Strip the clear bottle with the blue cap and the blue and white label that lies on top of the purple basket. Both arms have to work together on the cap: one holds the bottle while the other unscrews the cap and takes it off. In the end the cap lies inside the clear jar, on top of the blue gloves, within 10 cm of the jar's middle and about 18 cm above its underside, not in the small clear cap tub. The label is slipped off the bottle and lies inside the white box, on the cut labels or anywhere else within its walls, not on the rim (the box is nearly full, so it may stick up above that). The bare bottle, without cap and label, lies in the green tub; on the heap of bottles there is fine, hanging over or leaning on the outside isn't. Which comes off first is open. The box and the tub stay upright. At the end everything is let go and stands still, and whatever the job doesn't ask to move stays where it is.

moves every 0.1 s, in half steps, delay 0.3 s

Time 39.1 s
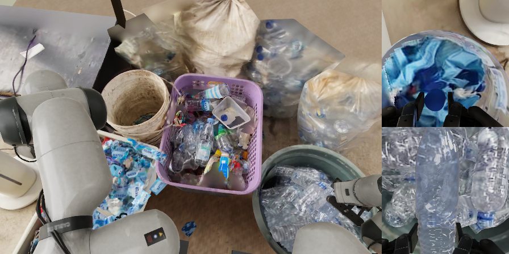C564 R646754300517597515430502572061e632598226 L357774358503600498413503550043e426625315

R483530495 L492506503503500506500
R483528497 L492506503503500506500
R488520500 L492506503503500506500
R492514501 L494506503503500506500
R496508501 L494506503503500506500
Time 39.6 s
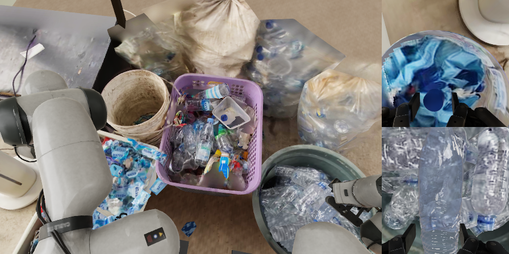C564 R645755299517598514430501572068e633599226 L357774358503600499413503550052e426625315

R496508501 L494506503
R496480501 L494476503
R494454501 L494446503
R494422501 L498396500
R492392499 L503352495
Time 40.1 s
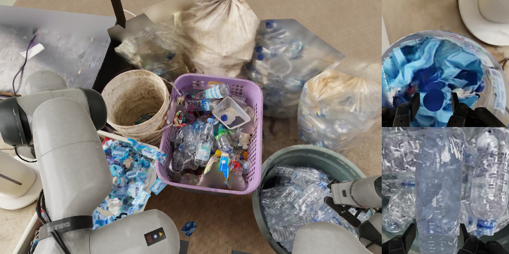C564 R644756299516598514431501572068e633599226 L357774358502600499413502549052e426625315

R491374495 L511316490
R488364490 L522298484
R486364486 L538296474495504495500
R485366482 L551300464495506493500
R483374480496496501500 L579314451495504493500
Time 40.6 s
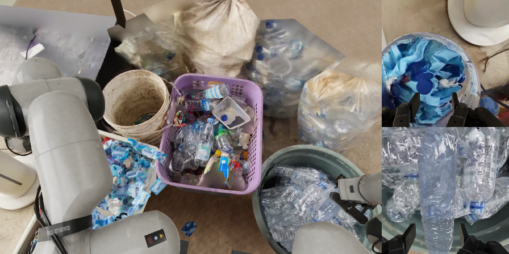C564 R645745301516597516432499573068e629590228 L352758362498600502412497548052e428614316

R483382480 L602326442495504493500
R483416480 L637352430495504493500
R483446480496494499500 L664374422495502493500
R481472483 L681396415495500495500
R480488487 L685408413
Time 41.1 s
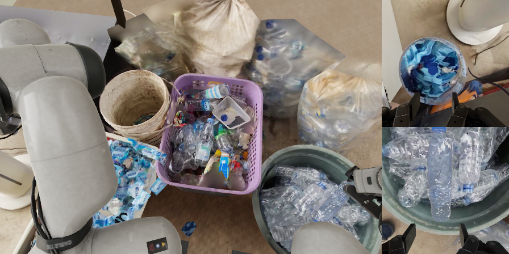C564 R646725302516597516432499573068e619571231 L356726361497600502413497549052e438588313

R482494491 L665422418
R487494492 L646432423
R489494494 L600448440
R489494494 L562462454
R489494494 L531474467
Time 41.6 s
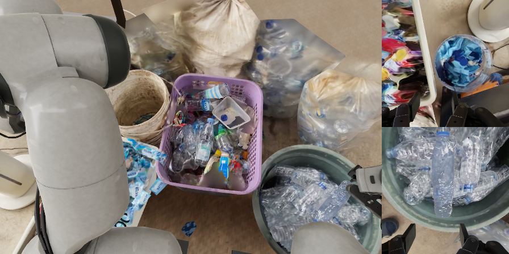C564 R645720300517597514431502573068e615565231 L382711352499600499413500550052e453567304

R489494494 L516482473
R489494494 L511484480
R489494494 L512486484
R489494494 L510486486
R493494493 L510486486
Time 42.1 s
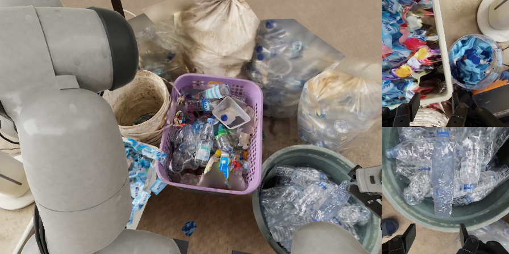C564 R645721300517597514431502573068e615565231 L390707348500600499413501549052e458560298

R497494494 L510486486
R499496494 L510486486
R501496496 L510486486
R499498496 L512486488
R499498496 L511488490
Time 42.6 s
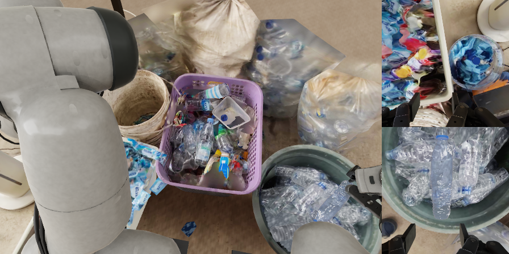C564 R643720300516598514430501572068e614565232 L390707347500600499413500549052e458559298

R499498496 L507492495
R499498496 L504496497
R501498496
R501498496
R501498496
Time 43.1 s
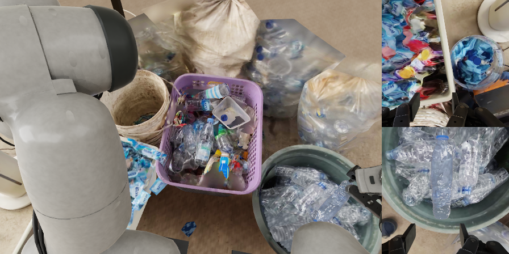C564 R643720300516598514430501572068e614565232 L392706346500600500413500550052e458558296

R499498496
R499500496
R499500496
R501500496
R501500496
R501500496
R501500496
R501500496
R499500496
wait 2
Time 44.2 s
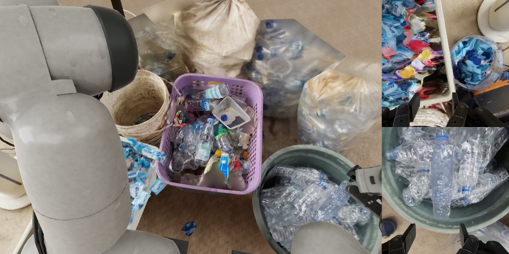C564 R643720300516598514430501572068e614564232 L392706346500600500413500550052e458557296

hold
hold
hold
hold
hold
